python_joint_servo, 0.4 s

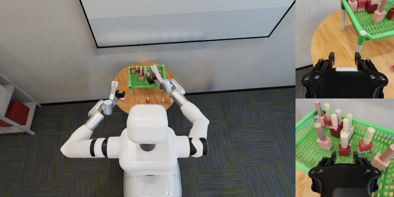R joints 47 19 -49 -79 51 43 -12, 623 -26 177, 70 40 -59, 50 -87 0, 36. L joints -11 53 28 -116 -63 34 27, 497 212 185, 80 -19 -56, -23 -97 0, 38. Camera -194 -13 1340, 48 1 -88, -1 -100 -2
right.servo_j([0.825, 0.339, -0.847, -1.377, 0.897, 0.753, -0.213])
right.gripper.move(0.036)
left.servo_j([-0.188, 0.920, 0.481, -2.021, -1.108, 0.598, 0.475])
left.gripper.move(0.038)

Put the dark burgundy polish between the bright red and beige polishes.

right.servo_j([0.857, 0.336, -0.866, -1.341, 0.884, 0.737, -0.164])
right.gripper.move(0.035)
left.gripper.move(0.037)
